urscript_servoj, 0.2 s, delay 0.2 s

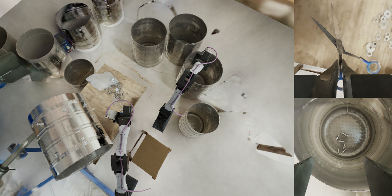R joints -99 129 98 -19 -5 -5, -73 -861 43, -2 -65 -76, -100 3 0, 86. L joints -65 134 118 -56 -41 -71, 297 -118 87, 70 7 -71, 19 -98 9, 6. Camera -9 -16 1324, 14 -27 -95, -88 -48 0
servoj([-1.7219, 2.2431, 1.7084, -0.3350, -0.0791, -0.0919]) # right
rq_move(4) # right
servoj([-1.1314, 2.3330, 2.0605, -0.9804, -0.7193, -1.2390]) # left
rq_move(238) # left

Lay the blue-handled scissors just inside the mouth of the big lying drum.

rq_move(1) # right
servoj([-1.2687, 1.9756, 1.7511, -0.9945, -0.6481, -1.1895]) # left
rq_move(255) # left
